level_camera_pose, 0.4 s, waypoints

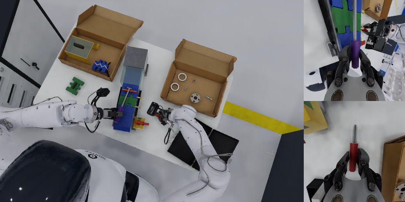R 60 1301 255, -42 88 21, 45 0 89, 22. L -151 1181 244, 71 69 14, 70 -69 -17, 24. Camera 1321, 1 97 25, 100 -1 0
R515825314458588521545500589022 L462795311571569514570431483024

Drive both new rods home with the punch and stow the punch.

R515817313458588521545500589007 L462795311572569513570430483007
